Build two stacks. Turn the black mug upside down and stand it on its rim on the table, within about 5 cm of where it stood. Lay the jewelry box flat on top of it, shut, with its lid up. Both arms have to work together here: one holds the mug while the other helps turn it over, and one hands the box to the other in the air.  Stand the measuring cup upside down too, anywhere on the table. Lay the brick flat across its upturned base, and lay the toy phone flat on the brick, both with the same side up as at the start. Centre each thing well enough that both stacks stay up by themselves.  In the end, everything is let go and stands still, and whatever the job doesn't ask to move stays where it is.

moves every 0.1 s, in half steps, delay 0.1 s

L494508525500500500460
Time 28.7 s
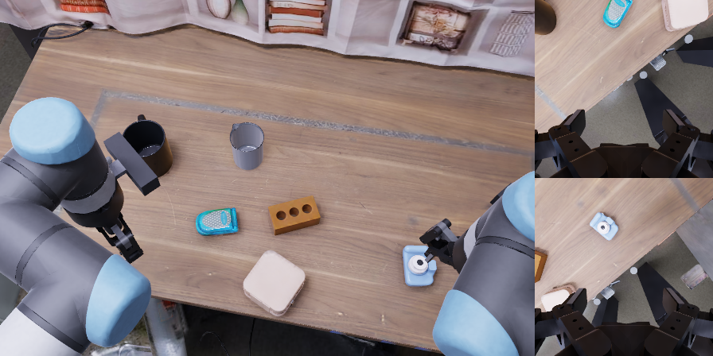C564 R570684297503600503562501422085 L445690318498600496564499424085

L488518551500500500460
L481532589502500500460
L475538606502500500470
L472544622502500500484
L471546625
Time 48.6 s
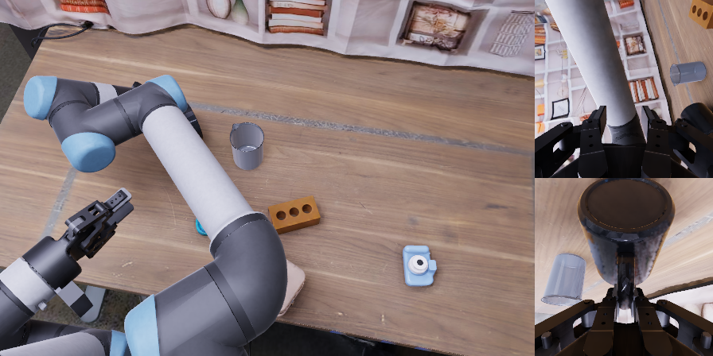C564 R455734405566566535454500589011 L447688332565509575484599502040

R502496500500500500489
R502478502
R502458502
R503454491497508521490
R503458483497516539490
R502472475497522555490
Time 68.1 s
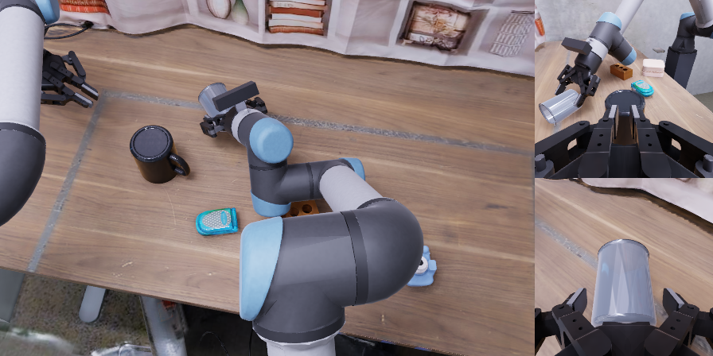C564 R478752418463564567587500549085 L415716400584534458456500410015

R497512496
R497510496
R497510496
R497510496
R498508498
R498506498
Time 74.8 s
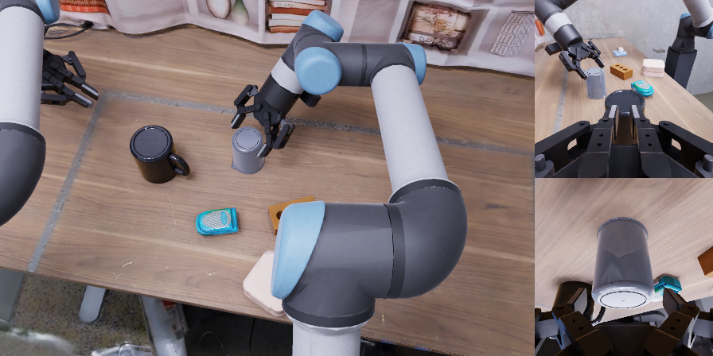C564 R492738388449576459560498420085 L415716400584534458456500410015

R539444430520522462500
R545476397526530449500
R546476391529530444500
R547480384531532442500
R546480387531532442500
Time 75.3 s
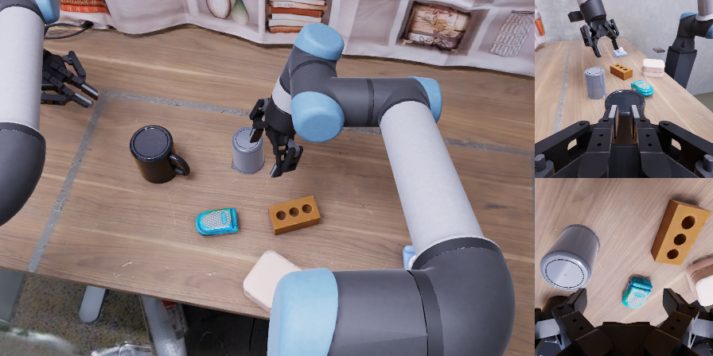C564 R502729369472594481543495410085 L415716400584534458456500410015

R537482406524526453500
R530484424520520464500
R514488461511510482500
R503492483507504491500
R496494501
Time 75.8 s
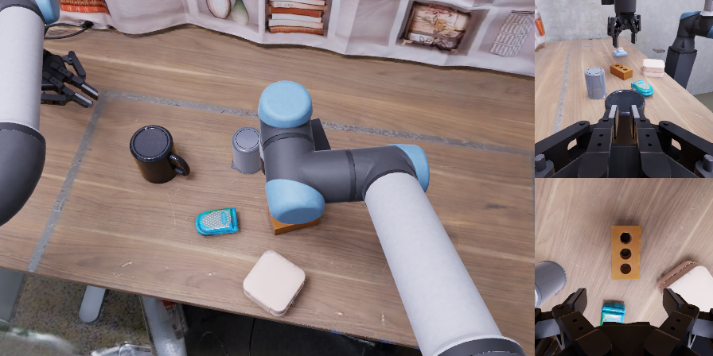C564 R509727352500600499526499404085 L415716400584534458456500410015

R496496501
R498496500
R498496500
R498496500
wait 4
R513520502500500500491
R525542504500500500491
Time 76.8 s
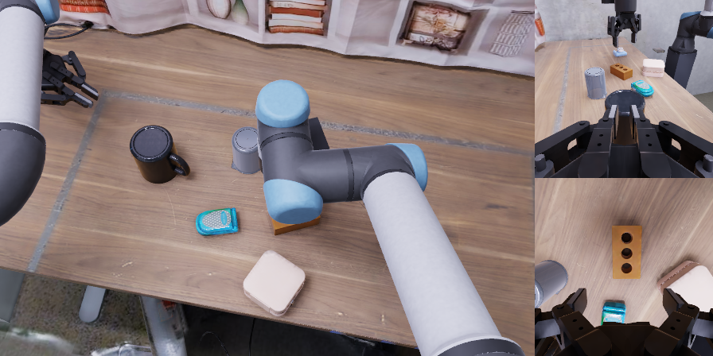C564 R509726352501600500527499404085 L415716400584534458456500410015

R541578505500500500491
R548598506
R539612503
R525612502
R510592498
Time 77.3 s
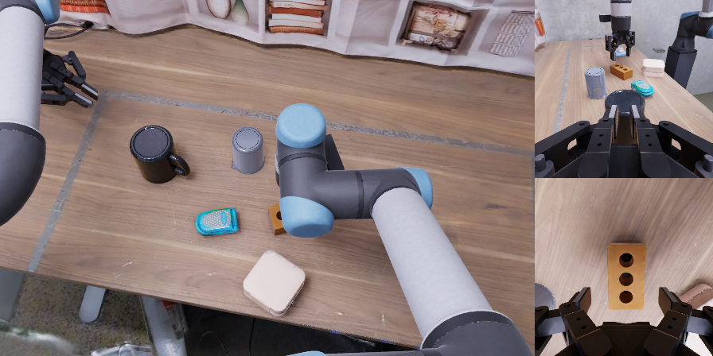C564 R517744353501600500527500404076 L415716400584534458456500410015

R506572499
R504550497
R504544497
R504528497
R504516497
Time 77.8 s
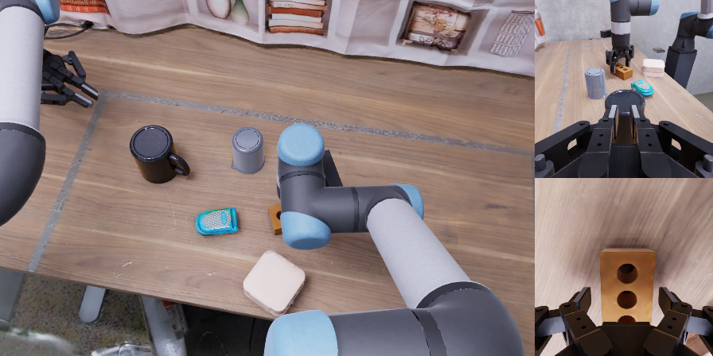C564 R517757354501600500527500404076 L415716400584534458456500410015

R504508497
R504508497
R504506497
R504506497
R502504500
R502504500
hold
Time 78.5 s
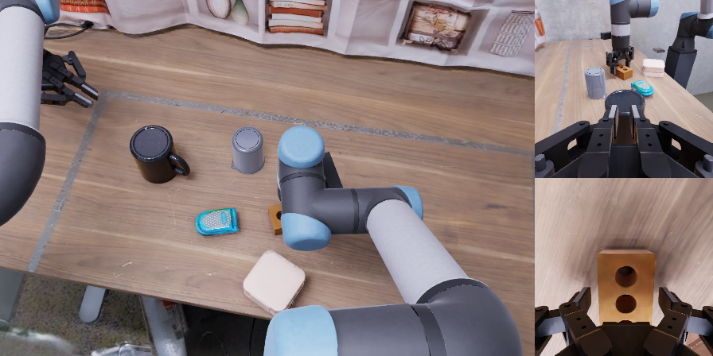C564 R518758353501600500527500404076 L415716400584534458456500410015

hold
hold
hold
R500500500500500500460
R500500500500500500460
R500498500500500500460
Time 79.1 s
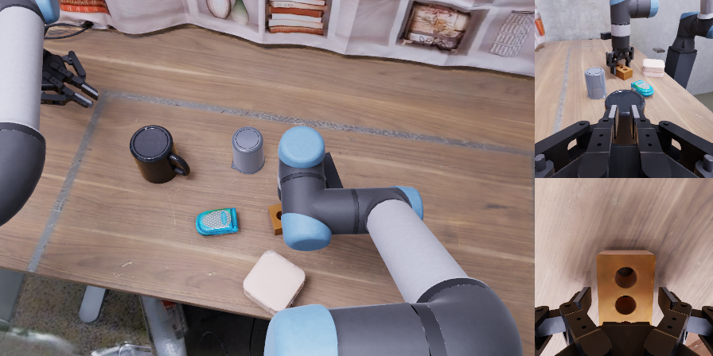C564 R518758353501600500527500404067 L415716400584534458456500410015

R500496500500500500460
R500474500500500500460
R500452500500500500460
R500410502500500500460
R500382502
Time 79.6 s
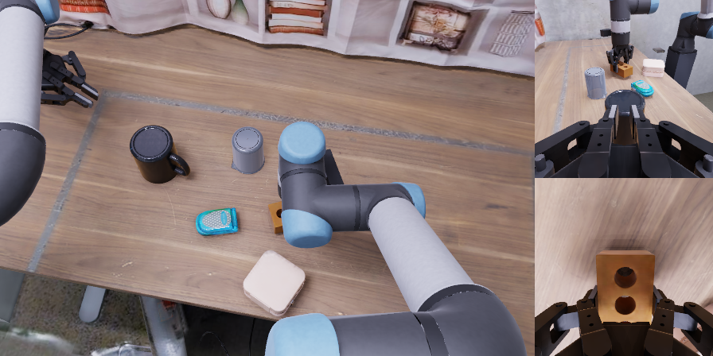C564 R518753353501600499527499404051 L415716400584534458456500410015

R494356511
R489350518
R461384557502504502490
R438420588
R414466616502506500490
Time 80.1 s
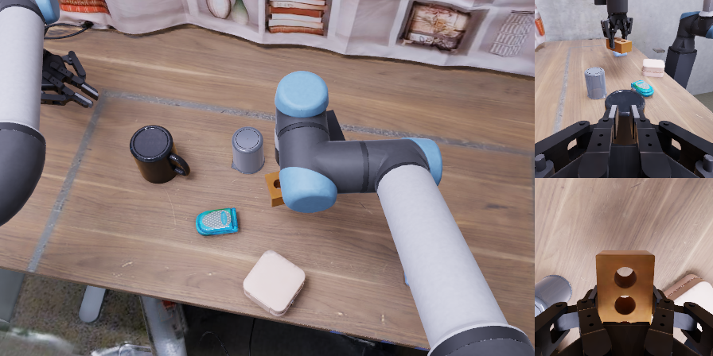C564 R514726359500600499525499403051 L415716400584534458456500410015

R413484618
R413500618500506500490
R416502616
R439522580
R459542548
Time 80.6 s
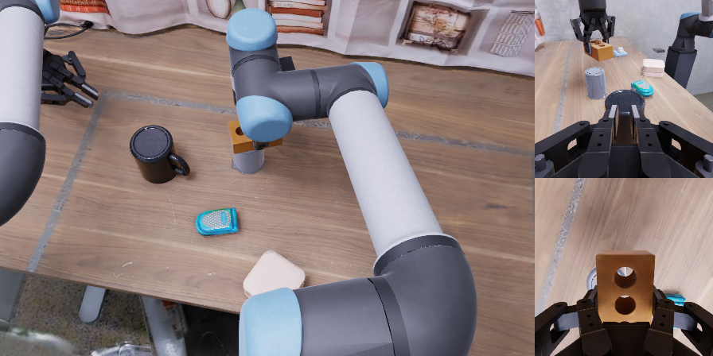C564 R496724386500600499522499402051 L415716400584534458456500410015

R484536513
R489514508
R494498499
R494498499
R496498499
R496498499
R496498501
hold
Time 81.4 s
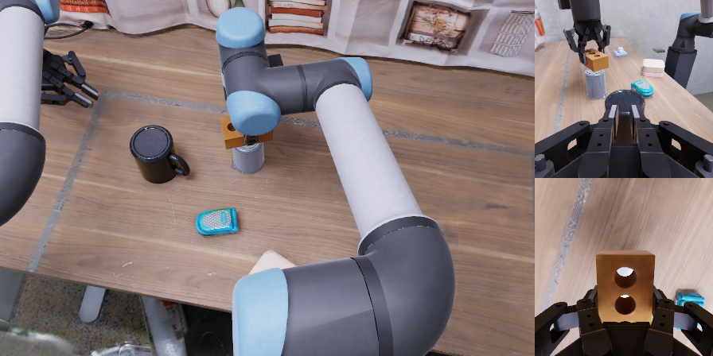C564 R493729389500600499522499402051 L415716400584534458456500410015

hold
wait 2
R500510498
R500522498
R500528500
R500526500
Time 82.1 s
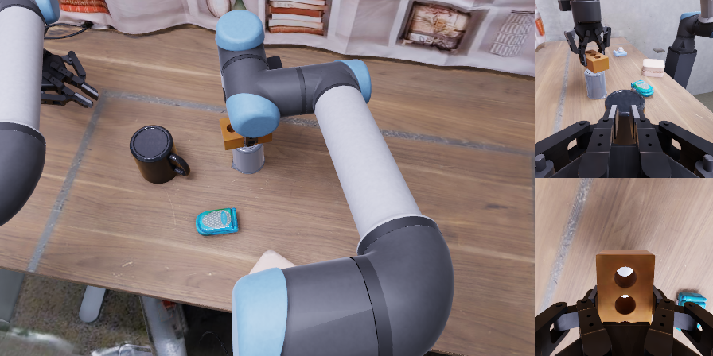C564 R493731389500600499522499402051 L415716400584534458456500410015

R500516500
R502508498
R502504500500502500529
R502504500500502500529
R500502500500502500529
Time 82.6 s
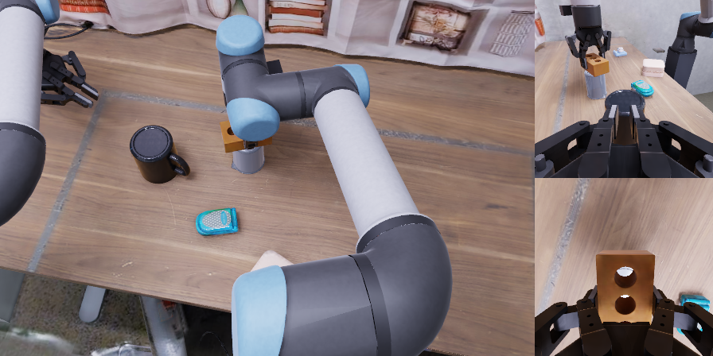C564 R493733389500600499522499402054 L415716400584534458456500410015

R502502500500500500523
R502502500500500500510
hold
hold
R500478500
R500458500
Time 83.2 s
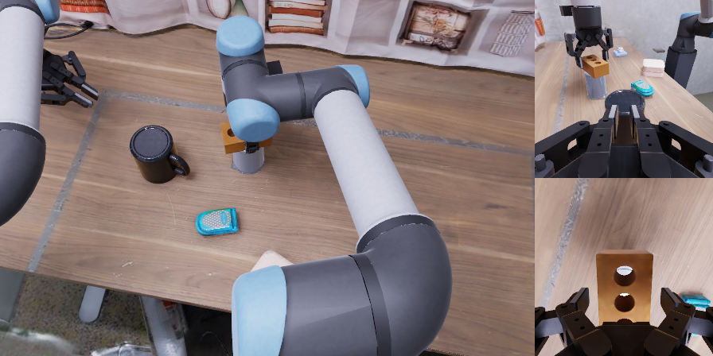C564 R493733389500600499521499402080 L415716400584534458456500410015

R495420493
R489396484
R462426442500502500500
R437474405502504500500
R421516380502506500500
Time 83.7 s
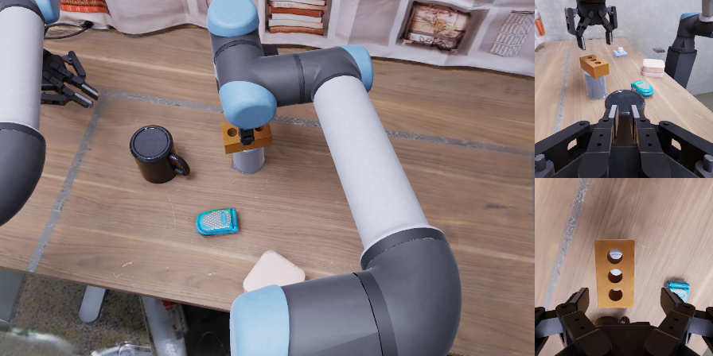C564 R489719383500600499521498402080 L415716400584534458456500410015

R421520382
R424524385500504500500
R426524387
R439518407500504500500
R451514427
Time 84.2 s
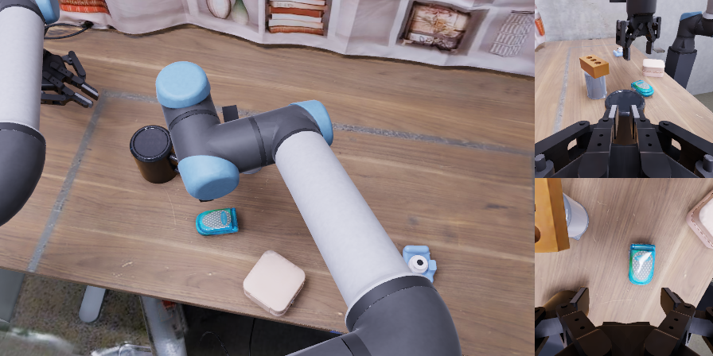C564 R472726357501600498517498401080 L415716400584534458456500410015

R474504464
R487498484
R498494498
R500494498
hold
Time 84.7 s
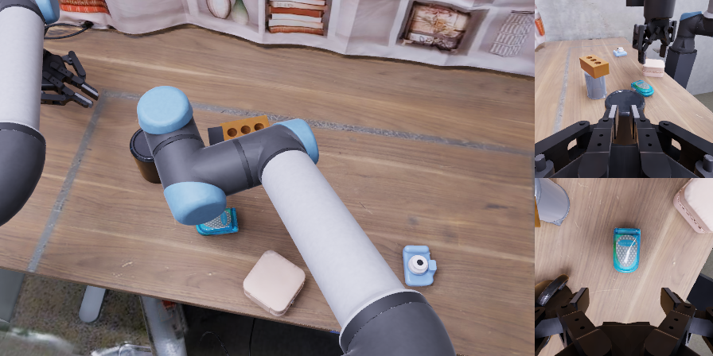C564 R467727350501600499516498401080 L415716400584534458456500410015

hold
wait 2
R514520502502502500500
R529542501
R547576502500504500500
R553596503
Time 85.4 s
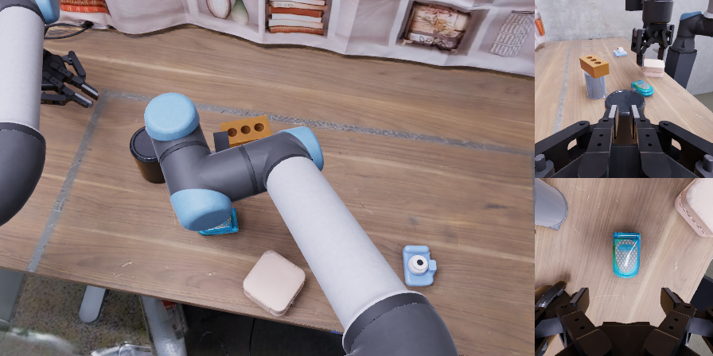C564 R470731350501600500515500401080 L415716400584534458456500410015

R543612503
R527612502
R510592500
R506574499
R504552499
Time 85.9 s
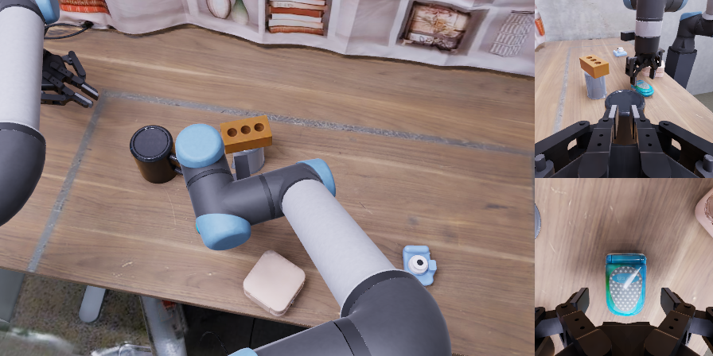C564 R477752350500600500515500401080 L415716400584534458456500410015

R504546499
R504528499
R504518499
R504508499
R504508499
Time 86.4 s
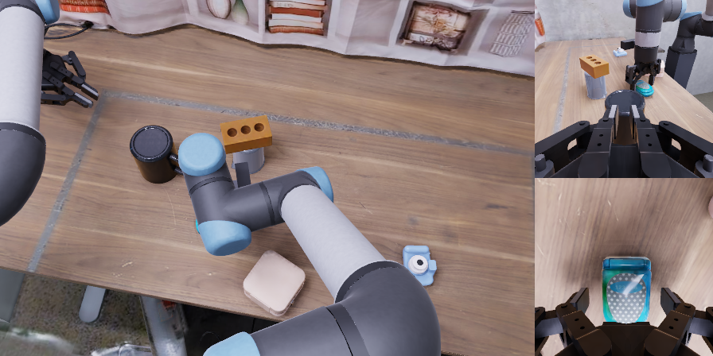C564 R477758350500600500514500401080 L415716400584534458456500410015

R502506500
R502504500
hold
hold
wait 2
R500500500500502500460
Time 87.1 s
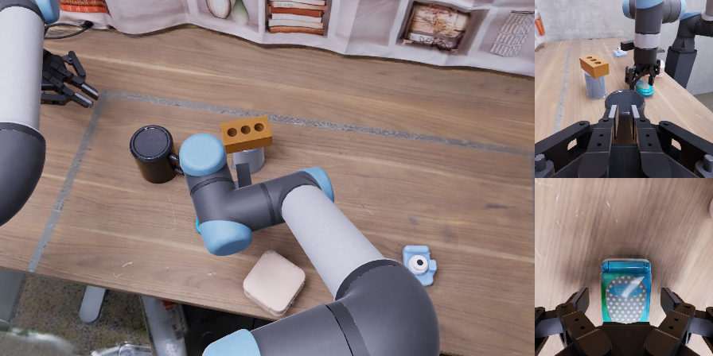C564 R477759350500600499514499401080 L415716400584534458456500410015

R500500500500502500460
R500498500500502500460
R500494500500500500460
R500474500500500500460
R500456500500500500460
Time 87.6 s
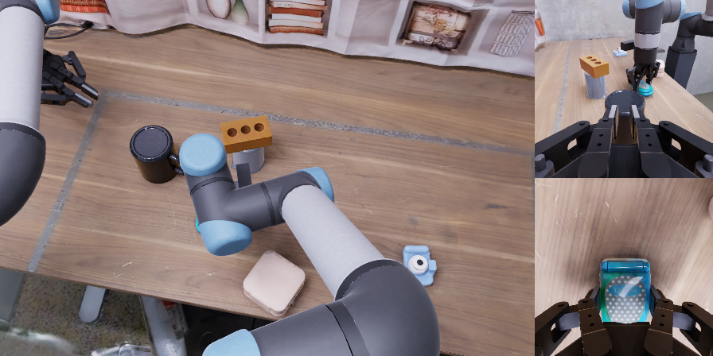C564 R477759350501600499514499401049 L415716400584534458456500410015

R500416502502500502460
R498390502
R499362504
R499354504
R502350514
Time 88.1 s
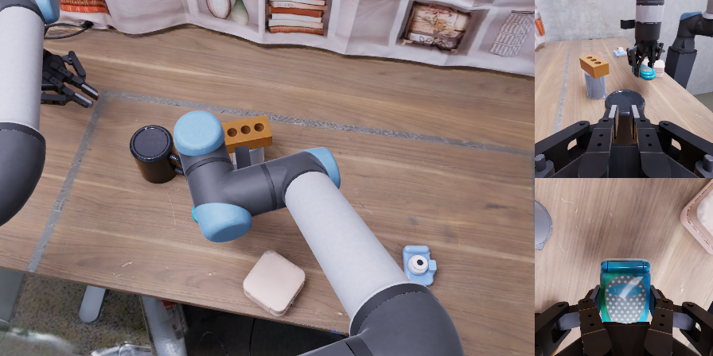C564 R477739350500600499514499401049 L415716400584534458456500410015

R506352525
R524392567502496500490
R540428601502494500490
R551470629500492500490
R551484631500494500490
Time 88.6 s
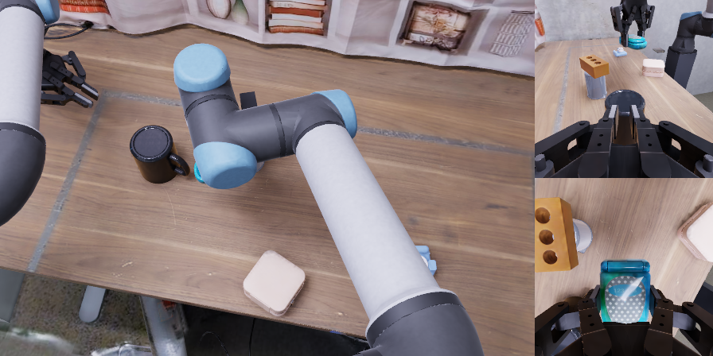C564 R482715363501600499517499401049 L415716400584534458456500410015

R550500627500494500490
R550502623502494500490
R535522585
R519540550
R504534513
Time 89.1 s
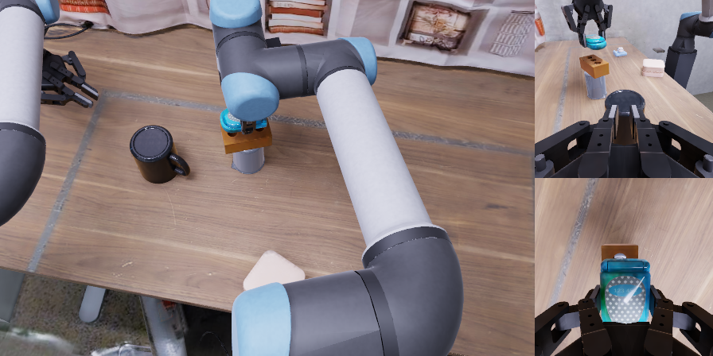C564 R492717388501600500521499402049 L415716400584534458456500410015

R501514508
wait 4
R500510500
R500520500
R500526500
R500522500
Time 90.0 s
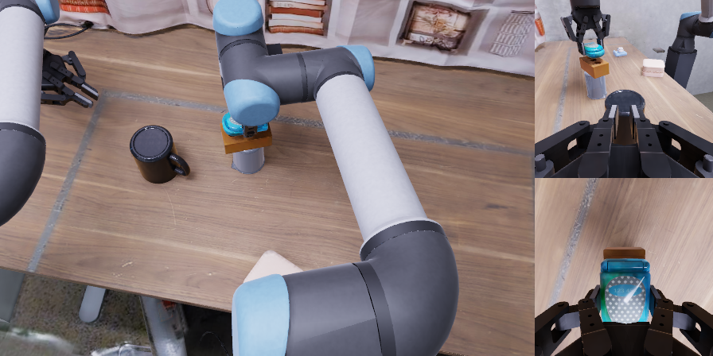C564 R493722389501600500521500402049 L415716400584534458456500410015

R500514500
R500508498
R502502498498500500531
R502502500500500500531
R500500500500500502531
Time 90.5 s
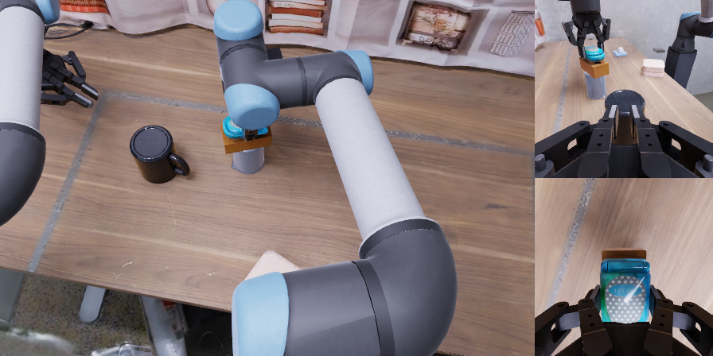C564 R493724389501600499521499402052 L415716400584534458456500410015

R500502500500500502525
R500498498500500500512
hold
hold
hold
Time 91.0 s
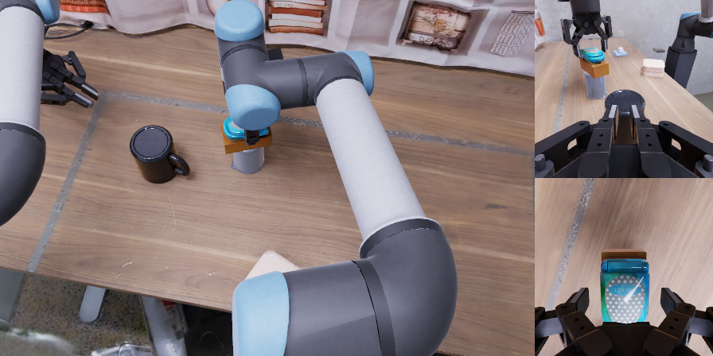C564 R493725389501600499521499402080 L415716400584534458456500410015

hold
R498478500
R500458500
R499424494
R500402488500504500500
R504432440500522500500
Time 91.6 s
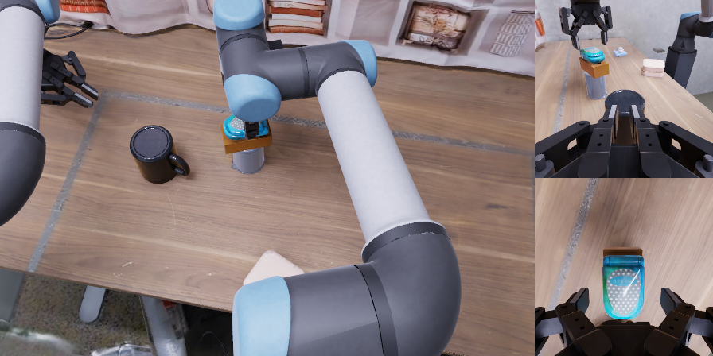C564 R493716389501600499521499402080 L415716400584534458456500410015

R509478399500538500500
R512522366500546500465
R510528368502546500465
R508536367500546500466
R508536367500548500481
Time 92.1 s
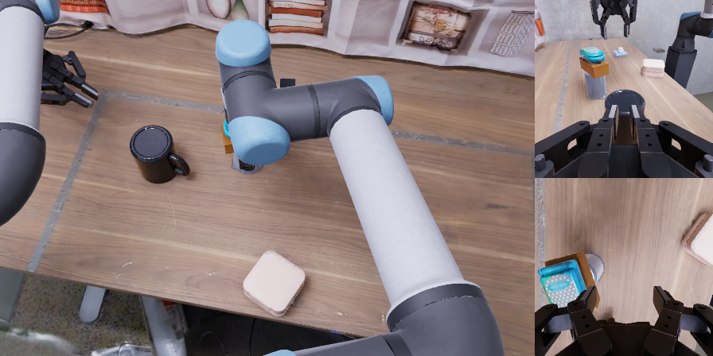C564 R495715365500600499491499400056 L415716400584534458456500410015

R508536367500548500500
R510536366502548500500
R508536371502544500500
R509536377500542500500
R507528401500534500500
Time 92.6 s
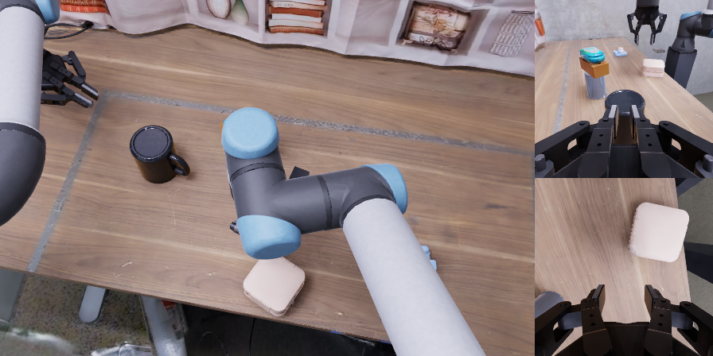C564 R498723335500600499456500410045 L415716400584534458456500410015

R505522422500528500500
R501512459500516500500
R499506482500506500500
hold
hold
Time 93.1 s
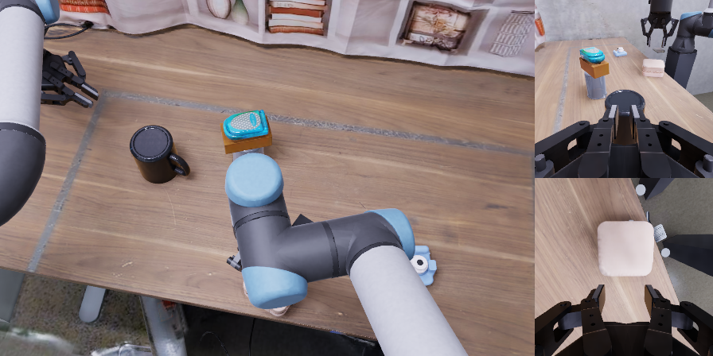C564 R499726323500600499442499418045 L415716400584534458456500410015

hold
hold
R489522506
R478542514
R467578520
R463596523
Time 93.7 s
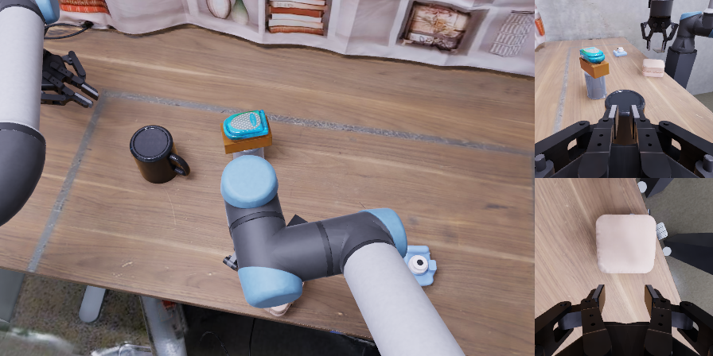C564 R496731324500600500442500418045 L415716400584534458456500410015

R474612515
R487612506
R498594498
R498576498
R500540498
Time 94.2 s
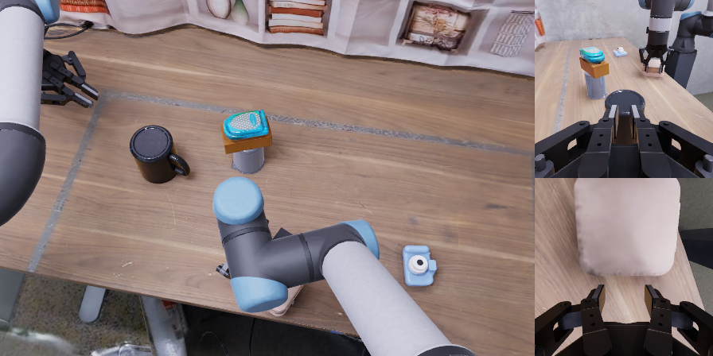C564 R492753327500600500442500418045 L415716400584534458456500410015

R500520498
R500504498
hold
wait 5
R511500492500498500500
R522500484
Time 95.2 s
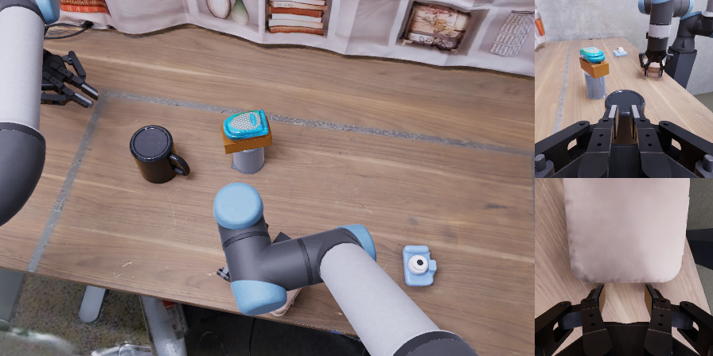C564 R492757326500600499443499418045 L415716400584534458456500410015

R530500475500490500500
R530498473500482500500
R542496462500468500500
R555496452502458502500
R568496448502452502500
